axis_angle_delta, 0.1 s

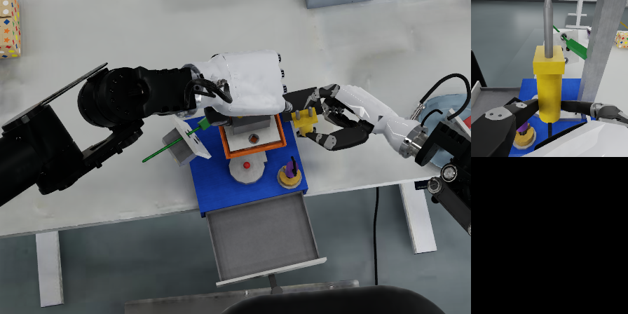R 441 -92 170, -16 95 -28, 99 17 0, 21, tips -15 123 191, -16 172 200, -26 128 150, -48 134 144, -69 139 137. L 414 -1 304, -19 -5 -98, 19 -98 2, 51, tips 57 120 194, 59 192 202, 60 135 146, 80 139 136, 101 145 128. Camera 95 35 1181, 29 -1 -96, -5 -100 0

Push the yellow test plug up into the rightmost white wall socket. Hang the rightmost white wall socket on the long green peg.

right position: -0.3 0.5 0.2; rotation: 1.00 0.02 0.01 2.0; gripper: 0.2; index: 0.0 0.0 0.0
left position: -0.3 0.3 -0.7; rotation: 0.82 0.56 -0.13 1.3; gripper: 3.4; thumb: 0.0 0.0 0.0; index: 0.0 0.0 0.0
